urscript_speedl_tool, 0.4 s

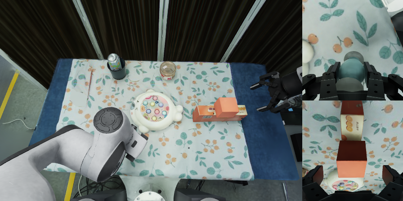R 398 619 282, -54 84 -2, 3 -1 -100, 85. L -107 717 127, -1 100 0, -55 0 -83, 34. Camera 824, -1 91 41, 100 1 0

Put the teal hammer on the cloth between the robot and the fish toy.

speedl(in_tool([0.000, 0.000, 0.000, 0.00, 0.00, 0.00]), a=5) # right
rq_move(1) # right
speedl(in_tool([0.110, -0.024, 0.002, 0.00, 0.00, 0.00]), a=5) # left
rq_move(255) # left
